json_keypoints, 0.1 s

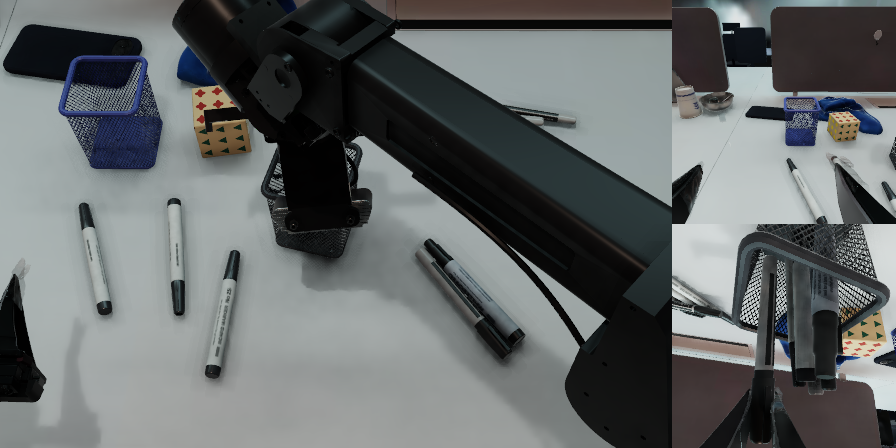R 433 14 155, 61 -9 -79, -2 99 -13, 15. L 247 291 159, 100 -3 -1, -3 -100 1, 88. Camera -24 -16 687, 53 3 -85, 1 -100 -2
{"right": {"points": [359.7, 24.9, 249.1, 433.6, -3.0, 157.1, 432.9, 31.8, 152.6]}, "left": {"points": [127.1, 294.6, 160.9, 245.6, 237.6, 159.8, 248.5, 345.2, 158.9]}}

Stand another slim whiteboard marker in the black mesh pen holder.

{"right": {"points": [360.5, 26.5, 225.8, 434.7, 8.1, 132.8, 434.3, 28.0, 130.7]}, "left": {"points": [127.1, 294.6, 160.8, 245.6, 237.6, 159.8, 248.5, 345.2, 158.9]}}
